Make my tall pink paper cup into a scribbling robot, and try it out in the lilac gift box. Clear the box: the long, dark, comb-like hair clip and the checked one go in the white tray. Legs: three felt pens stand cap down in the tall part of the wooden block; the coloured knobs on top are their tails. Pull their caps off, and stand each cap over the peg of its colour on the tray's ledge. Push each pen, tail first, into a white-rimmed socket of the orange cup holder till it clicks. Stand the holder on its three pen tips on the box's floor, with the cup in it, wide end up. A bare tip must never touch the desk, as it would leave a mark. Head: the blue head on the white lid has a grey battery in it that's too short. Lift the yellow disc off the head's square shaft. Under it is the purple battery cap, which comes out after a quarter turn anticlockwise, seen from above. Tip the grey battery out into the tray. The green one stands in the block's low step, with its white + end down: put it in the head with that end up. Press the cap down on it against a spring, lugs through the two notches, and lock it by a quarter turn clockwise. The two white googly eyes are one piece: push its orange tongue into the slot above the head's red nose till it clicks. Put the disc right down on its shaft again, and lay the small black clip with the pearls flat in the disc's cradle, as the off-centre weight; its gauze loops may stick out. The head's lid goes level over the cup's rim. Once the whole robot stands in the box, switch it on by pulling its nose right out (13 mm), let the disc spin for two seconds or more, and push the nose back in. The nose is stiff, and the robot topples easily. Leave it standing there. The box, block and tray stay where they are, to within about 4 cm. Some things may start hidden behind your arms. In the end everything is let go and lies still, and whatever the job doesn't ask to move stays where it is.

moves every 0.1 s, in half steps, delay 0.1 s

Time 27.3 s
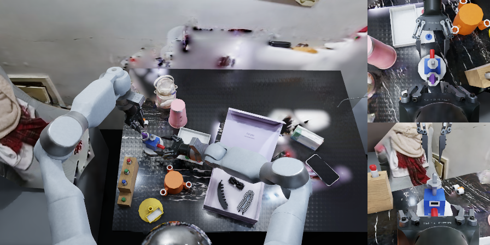C561 R471825406417542537541499591073e586737332 L457806413523597489459499409027e414695343

R488508507
R489508506
R489508506
R488508507e489518497
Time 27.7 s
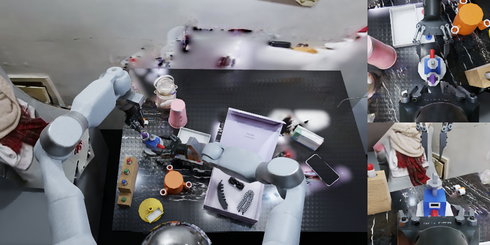C561 R469827407418542537541499591073e584738332 L457806413523597489459499409027e414695343

R493504504500500500460e495514496
R498502501498502501460
R500502500500502500460
R500502500500500500460
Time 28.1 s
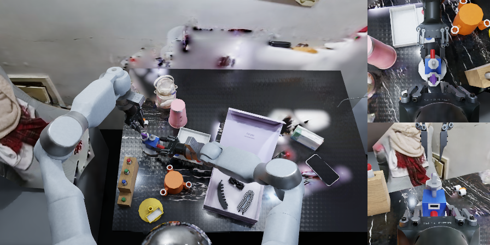C561 R468827408418542538541499591048e583740332 L457806413523597489459499409027e414695343

R502502499500500500460
R502502499500500500460
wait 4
L501518502503502501500
L503532501
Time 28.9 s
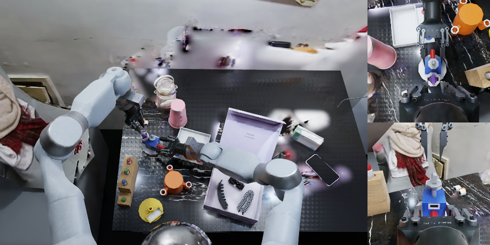C561 R468827408417542538541499591048e583740332 L457806414523597490458500409027e414696343

L501534493
L500528496
L500522500
L501522497
